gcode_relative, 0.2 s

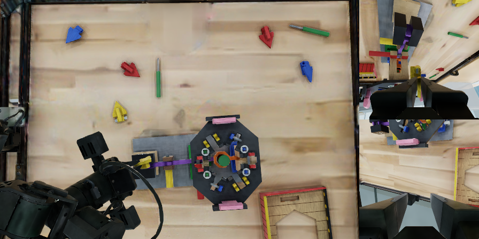R -216 -153 273, 5 41 -91, 4 -91 -41, 33. L -54 108 197, 35 -55 -76, 91 38 15, 5. Camera 3 -4 870, 5 3 -100, 0 -100 -3

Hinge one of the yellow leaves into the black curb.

T1 G91 G1 X0.0 Y0.0 Z0.0 A0.0 B0.0 C0.0 S33.4
T2 G91 G1 X3.6 Y-22.0 Z24.8 A-8.0 B0.0 C0.4 S0.0
